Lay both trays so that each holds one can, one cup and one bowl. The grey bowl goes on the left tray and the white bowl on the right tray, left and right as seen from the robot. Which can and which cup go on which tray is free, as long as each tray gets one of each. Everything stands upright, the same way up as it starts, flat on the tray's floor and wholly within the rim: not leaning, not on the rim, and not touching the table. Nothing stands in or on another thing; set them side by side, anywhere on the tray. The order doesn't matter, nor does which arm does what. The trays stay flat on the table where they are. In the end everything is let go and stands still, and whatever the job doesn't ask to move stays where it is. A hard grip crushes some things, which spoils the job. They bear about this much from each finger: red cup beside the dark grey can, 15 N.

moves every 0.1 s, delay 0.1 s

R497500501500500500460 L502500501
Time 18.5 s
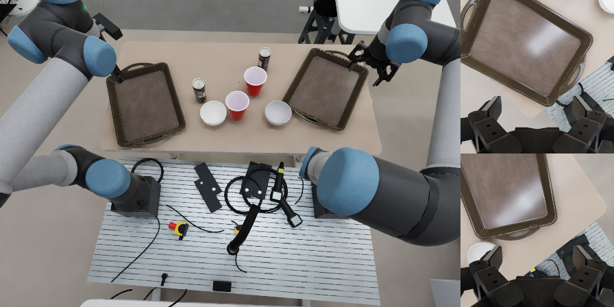C568 R607675387499600498574500433085 L401673389500600502574502432085

R495500502500500500460 L504500502
R481501509501499501460 L516501508
R469503514502498502461 L526503513500501500500
R447512524502496503476 L544511521499502500500
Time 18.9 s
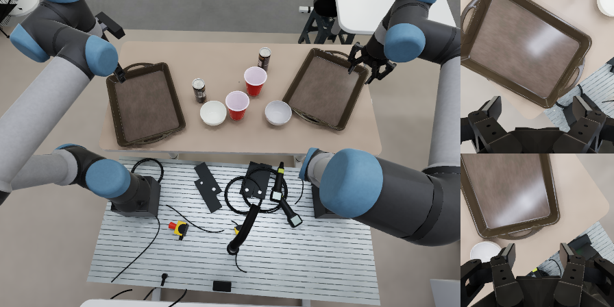C568 R602675390498600500575501434044 L406673391500600502573502432085

R435521528503495504487 L554519526
R424534533503495505500 L566533532499502500500
R423542533504495505500 L569542534499502500500
R421549534503495505500 L572550535499503500500
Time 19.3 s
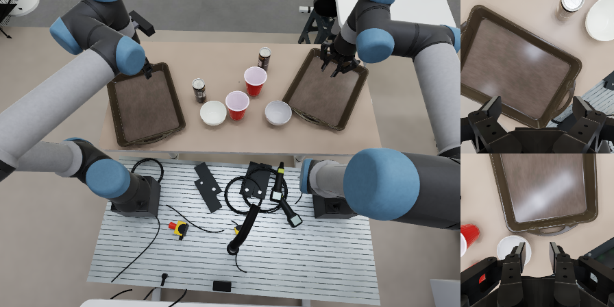C568 R577685402493600504579509439030 L428683401500600502571501430085

R421551534503495504500 L571552534498503500500
R423551532502495504500 L568552532
R426551531503495504500 L564550530499502500500
R439544525502496504500 L551543524
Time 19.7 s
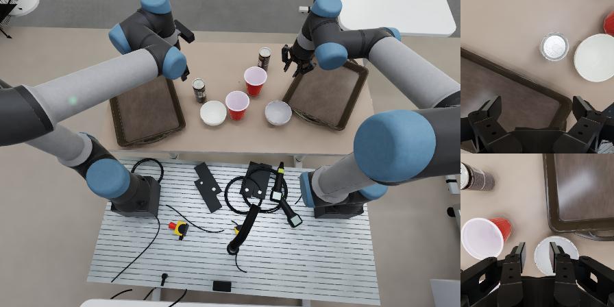C568 R550703416487599508582515445030 L454701413500600501569500428085

R451538520502497503500 L540536519499502501500
R472524511 L522523510
R484515505 L513513505
R495505500 L503505501
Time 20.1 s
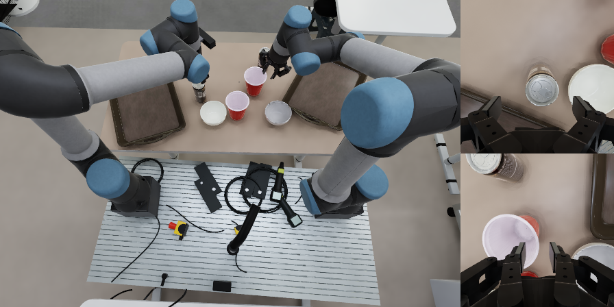C568 R537713422484598510583519447030 L464711418500600500568500427085

R497503499 L502503500
L500502499
L500502499
L499502499
L499502499
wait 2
R498506499 L500507498
R497513498 L501512497
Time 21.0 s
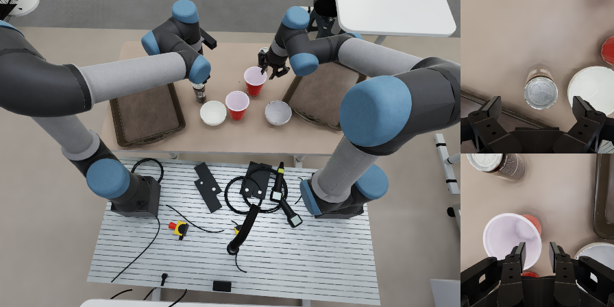C568 R536714422484598510583519447030 L465712418500600500568500427085

R495524499 L502522496
R494532500 L502527496
R494535501 L501531497
R494534501 L500529499
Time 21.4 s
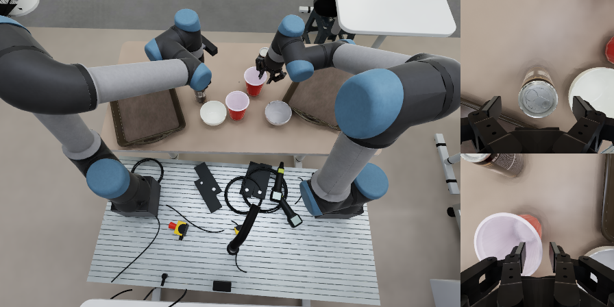C568 R534724422484598510583519447030 L465720416500600500568500427085

R496526502 L500523500
R497521501 L500518500
R499512501 L500511499
R499509500 L500508499
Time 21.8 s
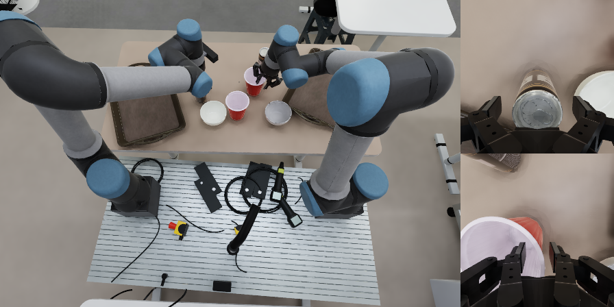C568 R532732423484598510583519447030 L465728416500600500568500427085

R500503500500499500478 L500503500500500500460
R500501500500499500478 L500501500500500500460
R501499500500500500478 L500499500500500500460
R501499500500500500493 L500498500500500500460
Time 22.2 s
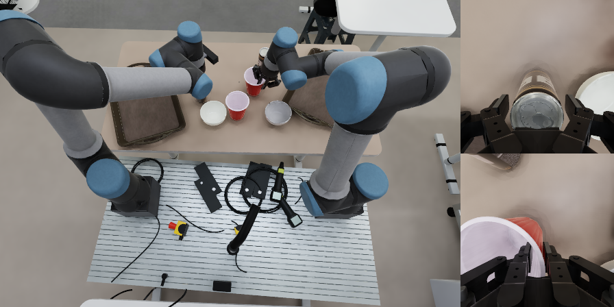C568 R532733423484598510583519448008 L466728416499600500568500427052

R501497500 L500493500500500500460
R501494500 L500489500500500500460
R501484500 L500474501501500499460
R501475501 L500463501501500499460
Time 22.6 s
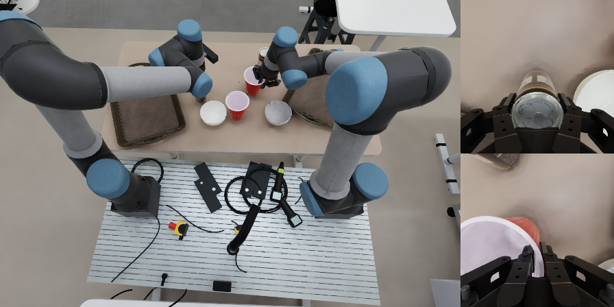C568 R532731422484598509583518448008 L465725416499600499568500427049

R501469501 L501465501
R501469501 L501476501
R501477501 L501488501
R500485502 L501492501
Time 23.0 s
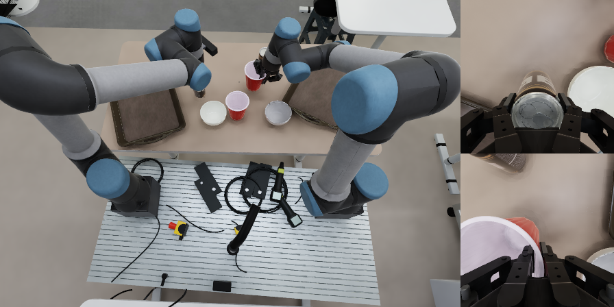C568 R532722422484598509583518448008 L465716416499600500568500427049

R500493502 L500496501
R501495502 L501496501
R501497501 L501496501
R501497501 L500497501
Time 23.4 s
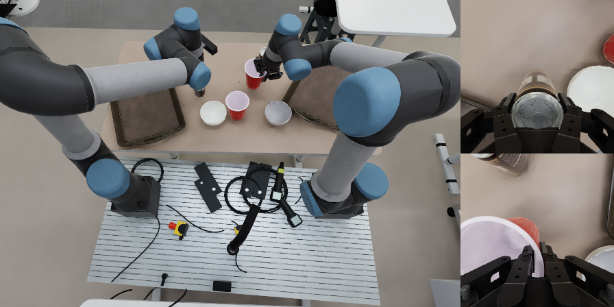C568 R532721423484598509584518448008 L465716416500600500568500427049

R501497501
R501497501
R501498500
hold
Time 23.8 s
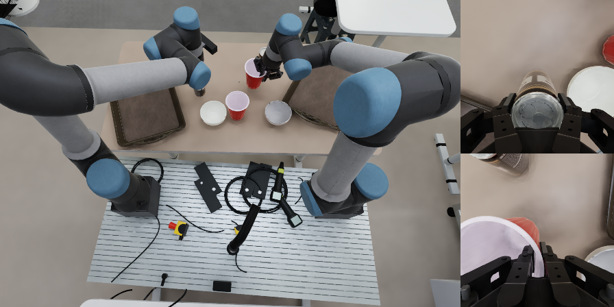C568 R532720423484598510583518448008 L465715416500600500568500427049

hold
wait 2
R502495500 L499498499
R504491501 L499496498
R515489502 L493487494
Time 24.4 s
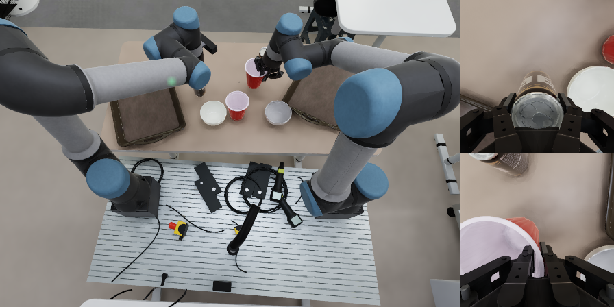C568 R533718423484598510583518448008 L465715416500600500568500427049

R524490504 L488481490
R542494506 L478475482
R553498508 L471476475
R564501508 L461483467
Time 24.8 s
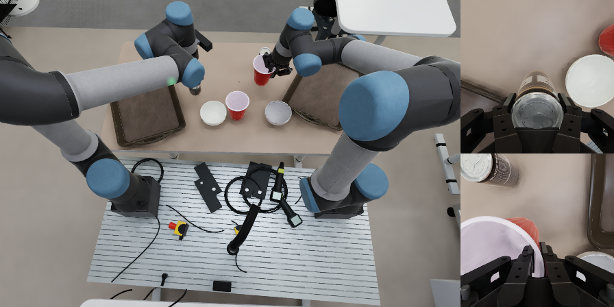C568 R546716424484598510583519448008 L458706411500600500568500427049

R567500509 L456491463
R568500509 L453505461
R568500509 L453513461
R568501509 L458525465
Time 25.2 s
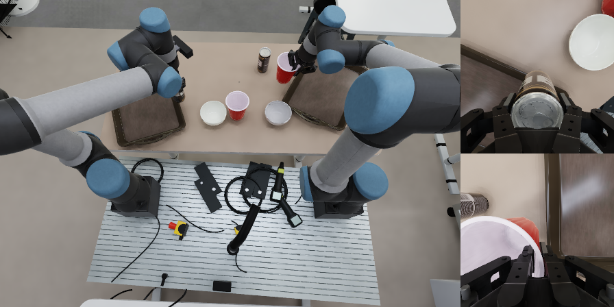C568 R571716427484598510583519448008 L441706398500600500568500427049

R569501509 L463530469
R566503508 L473531477
R562504507 L479528483
R549513506 L489523491
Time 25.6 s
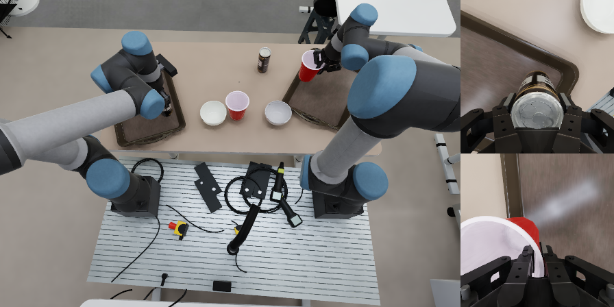C568 R596716429484598510583519448008 L430716389500600500568500427049

R538523505 L494521495
R522528503 L498519498
R512527502 L499518498
R503523500 L499515498
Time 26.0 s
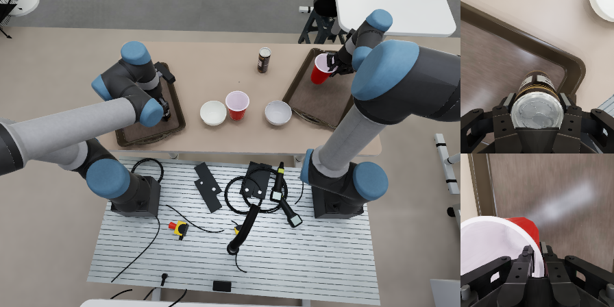C568 R606724430484598510583519448008 L429722388500600501568500427049

R501520500 L499512499
R500515499 L499509499
R500513500 L499507499
R499509499 L499505498499500501536
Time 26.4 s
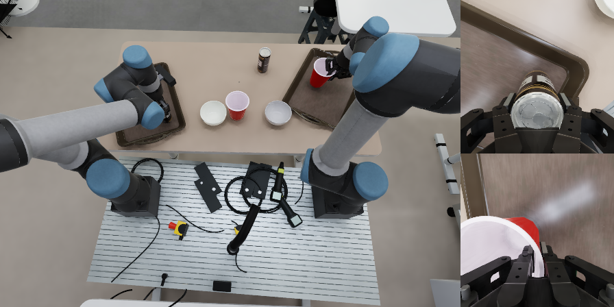C568 R606729430484598510583519448008 L429725388500600501568500427049

R499507500 L499503499499500501536
R499504499500500500523 L499503499499500500536
R499503499500500500523 L500502499500500500528
R499502499500500500522 L500503499500500500515
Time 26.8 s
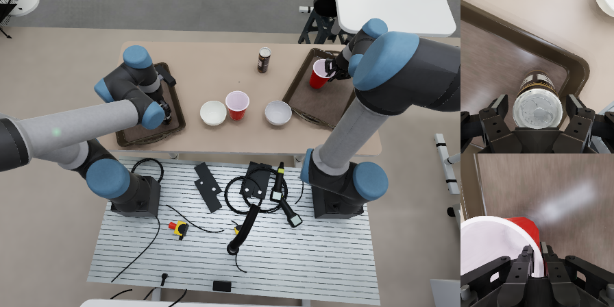C568 R606731430484598510584519448020 L428725388500600500568500427082

R500501500500500501510
hold
hold
hold
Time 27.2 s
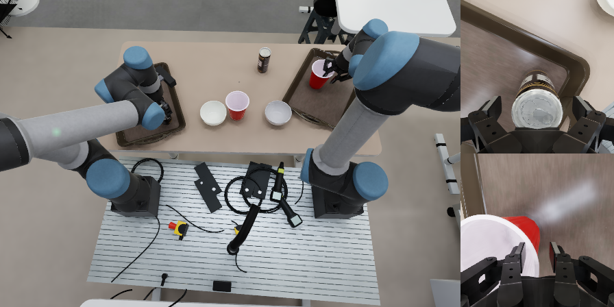C568 R606731430484598510583519448031 L429726388500600500568500427085

hold
R500498500 L500497500
R501494499 L500494500
R503478498 L500481500
R506464497 L500469500
R505451498 L503458501
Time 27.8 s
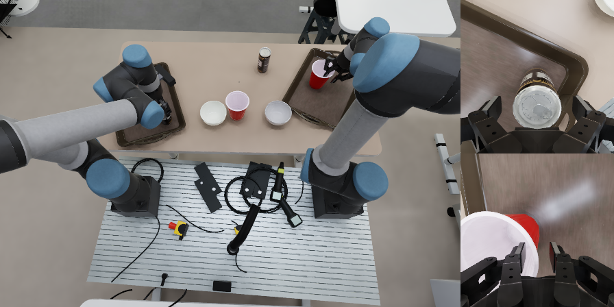C568 R607725429483598510583519448031 L428720387500600500568500427085

R503449499500500499500 L505455502
R487461506500498498500 L518466506499500499500
R472475512499497497500 L528478509498500498500
R449490520499495496540 L548492514497500497460
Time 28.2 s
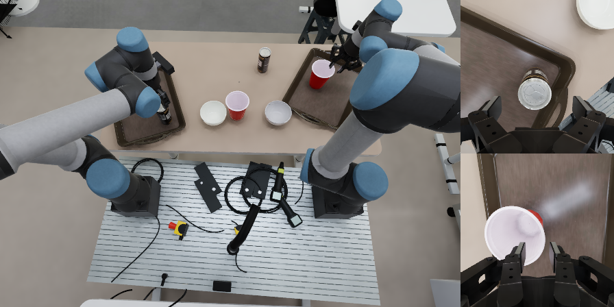C568 R603711431485598509585517450031 L434708389501600499568499427085

R436494525498494496540 L560496518497500496460
R424499529498492495540 L572500522496500496460
R422499530498492495540 L575502523496500496462
R421500530498492494530 L578505523496500496478
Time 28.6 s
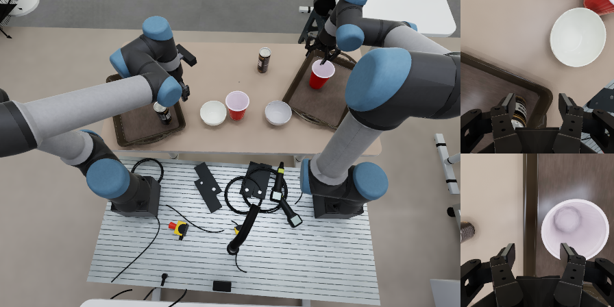C568 R579710441490599505590511457067 L457708395505600494568492427042

R421500530498492494518 L578507523496500495488
R423502529498492494506 L574509522496500495500
R425504528498492495500 L571510521496500496500
R439504523498493496500 L557509516497500497500
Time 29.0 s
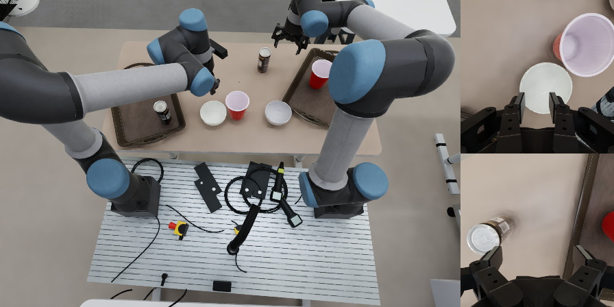C568 R551711453497600502594503466085 L485711402511599488567484428030

R451504518498495497500 L545507513497500498500
R472502510499497498500 L525504507
R484501506 L516502504
R495500502 L505501501
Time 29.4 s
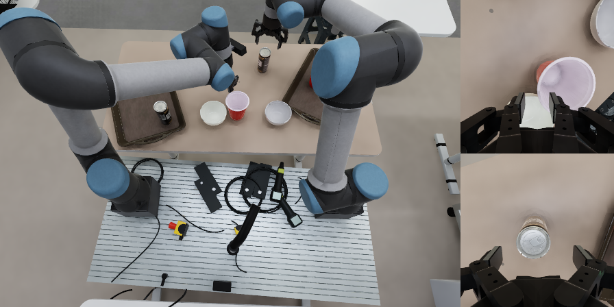C568 R538712459500600500596500471085 L496713405512598486567481428030

R497500501 L504500501
hold
hold
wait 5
R500505500 L501506498
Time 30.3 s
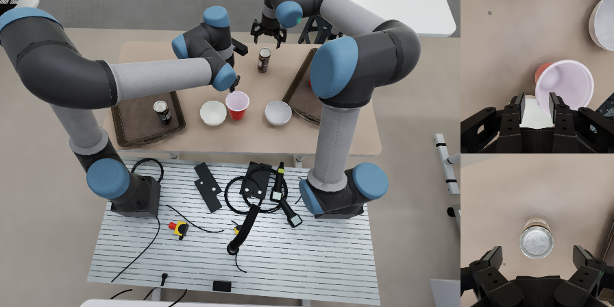C568 R538712459500600500596500471085 L497713405512598486567481428030

R499511500 L502512496
R499521500 L504524494
R499527499 L505531494
R500530499 L505535494
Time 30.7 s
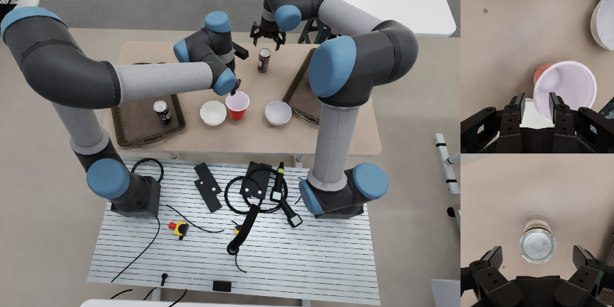C568 R537718459500600500596500471085 L499720404513598486567481428030

R500529499 L504534494
R500524500 L502527495
R500519499 L501522496
R500512499 L500513498
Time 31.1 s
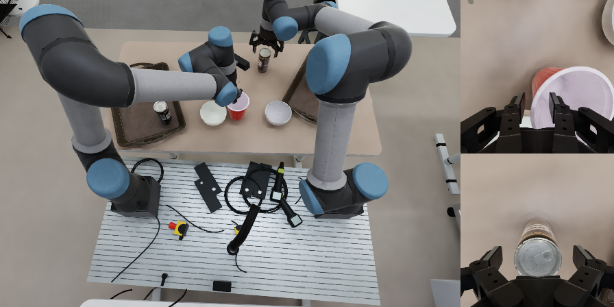C568 R537726459500600500596500471085 L500730402513598486567481428030

R500508499 L500510498
R500503500500500500460 L500504499500500500477
R500502499500500500460 L499502499500500500477
R500500499500500500460 L499500499500500500479
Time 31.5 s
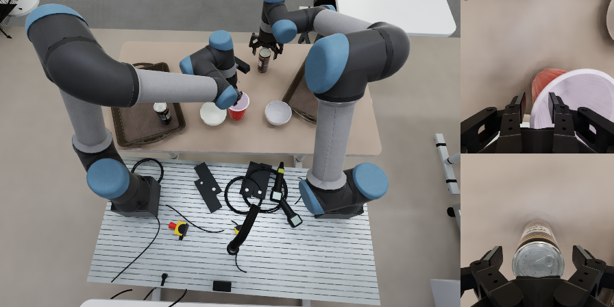C568 R537728459500600500596500471069 L500732402513598486567481428013

R500500499500500500460 L499499499500500500494
R500494500500500500460 L499497500
R500490500500500500460 L499494500
R500475500500500500460 L500484500
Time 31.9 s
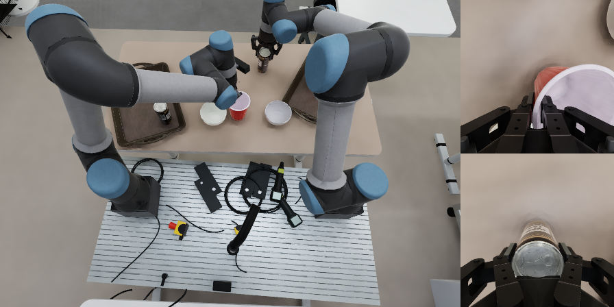C568 R537727459500600499596500471050 L500732402512598486567481428007

R500463500500500500460 L501475501
R500464501 L501469501
R500475501 L501469501
R500487501 L500477500
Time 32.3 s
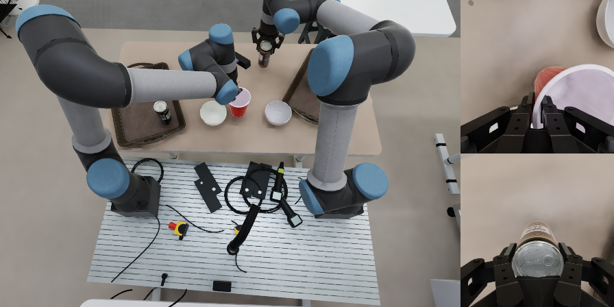C568 R537718459500600499596499471050 L500723402512598486567481428007

R500491500 L501485501
R500495500 L500493500
R500495501 L501495501
R500495501 L500496500
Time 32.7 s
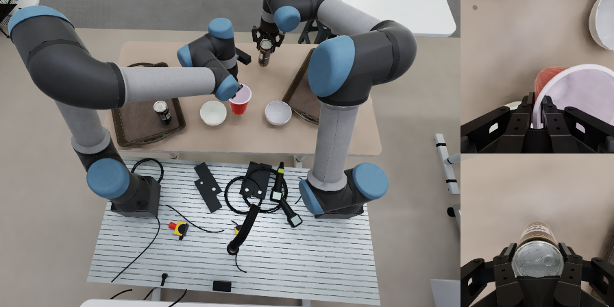C568 R537717459500600499596499471050 L500720402512598486567481428007

R500495501 L500497500
R500497500 L500497500
L500498500
hold
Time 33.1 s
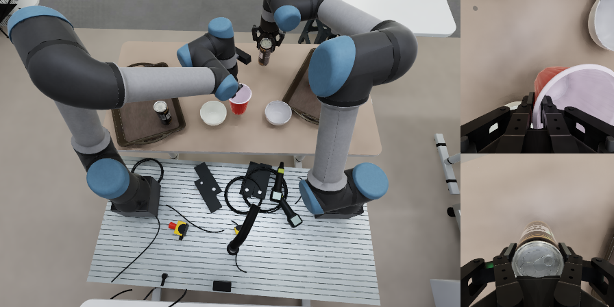C568 R537716459500600499596500471050 L501720402512598486567481428007

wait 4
R501497499 L498495501
R502494498 L495490502
R508491493 L483488506
R513489488 L473490510
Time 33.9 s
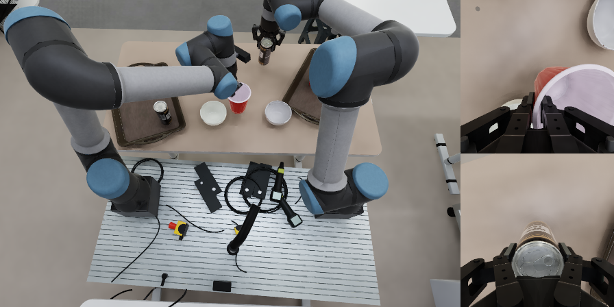C568 R538714458500600500596500471050 L499717403512598486567481428007

R524493478 L455495517
R530497471 L444498520
R540500462 L433500524
R544500458 L431500524
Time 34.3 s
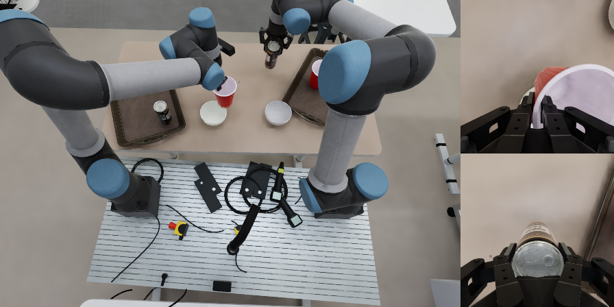C568 R547712448500600499596500471050 L480716410513598486567481428007

R548500455 L429500525
R547500455 L430501524
R547500455 L430501524
R547500455 L429501524
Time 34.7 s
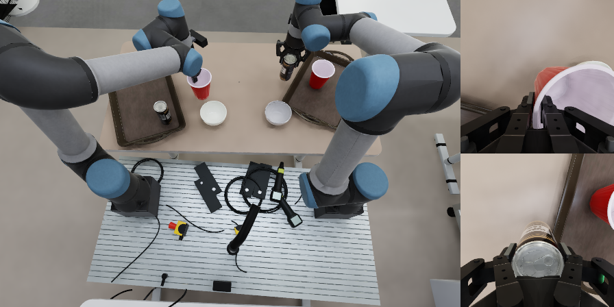C568 R563712430500600499596500471050 L455716420513598486567481428007

R543504460 L429500524
R538507465 L430500525
R528515474 L430501525
R521520480 L430502525
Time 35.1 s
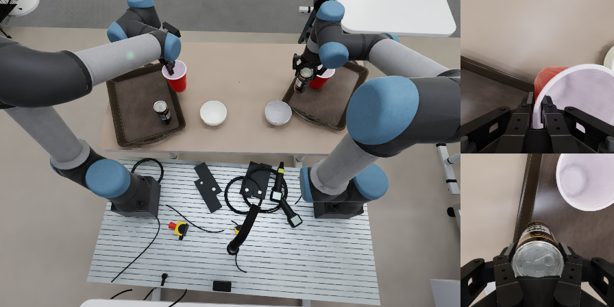C568 R576714416500600500596500471050 L430715430513598486567481428007

R512523490 L432503524
R507521494 L434504523
R503519499 L446514519
R502518499 L456524515
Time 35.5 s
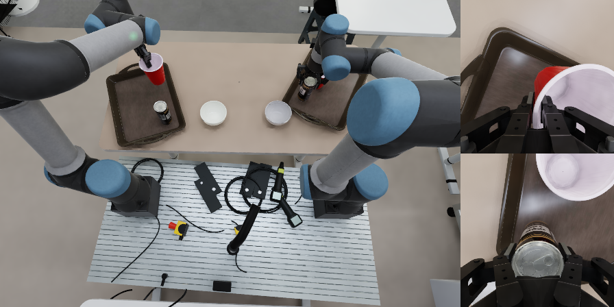C568 R579721413500600500596500471050 L407716439513598486567481428007

R502515500 L475530509
R501513500 L485529506
R501509500 L495524502
R501507499 L497521501
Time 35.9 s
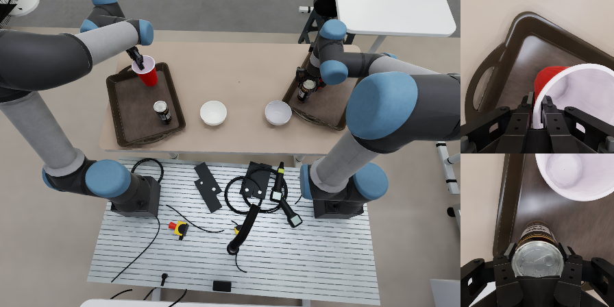C568 R579725413500600500596500471050 L401726442513598486567481428007

R501504499500500500535 L499516499
R501503499500500500535 L499514499
R501503500500500500535 L498509499
R501502500499500500528 L499507500
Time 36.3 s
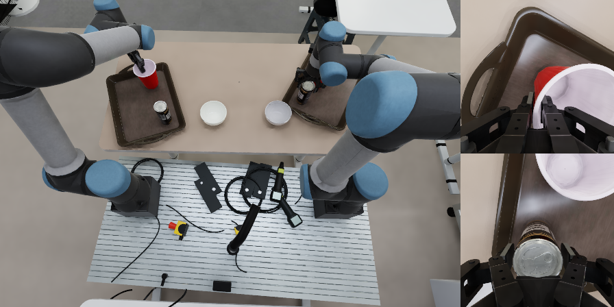C568 R579725413500600500596500471069 L401729442513598486567481428007

R501502500499500500516 L499505499499500500523
L499504500499500500523
L499503499499500500521
L499503500500500500509
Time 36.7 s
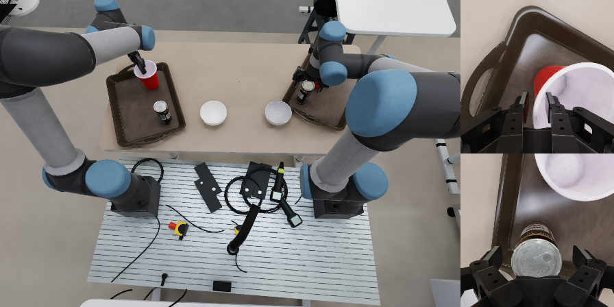C568 R579726413500600500596500471085 L400730442513598486567481428030

L499502499
hold
hold
hold
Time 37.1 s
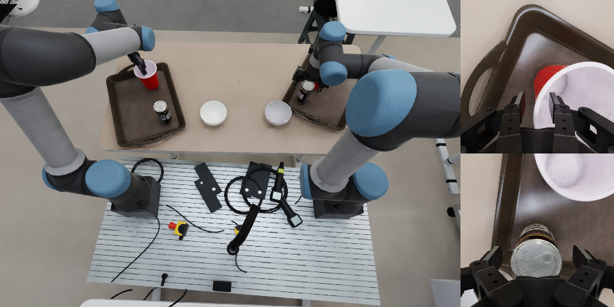C568 R580726413500600499596500471085 L400730442513598486567481428030

hold
R500497500 L499497501
R500494500 L499494501
R500480500 L497478503
R500469500 L496463505
R498457500 L494450507
R495455500501499500500 L494448507
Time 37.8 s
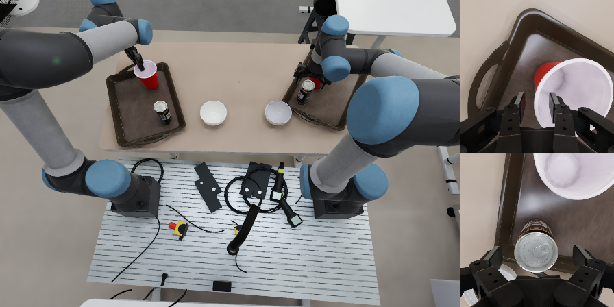C568 R579717413500600499596500471085 L399720443513598485567481428030

R482465498501495502500 L496460505
R471478495501492503500 L498474504
R451492490500487504460 L499489501
R438496487500484505460 L499493501
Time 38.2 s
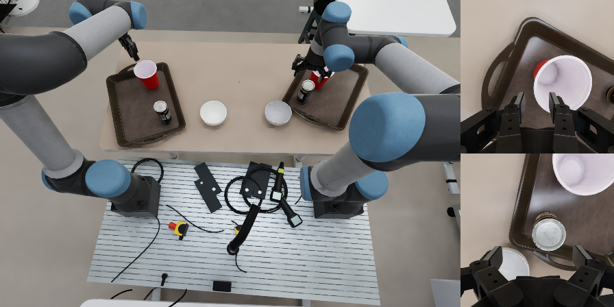C568 R571708411497600499598502479084 L398710444513598485567481428030

R425505485500480506460 L500496500
R422510484499479507461 L500496501
R419516483499479507476 L500496501
R419518483499479507487 L500497501
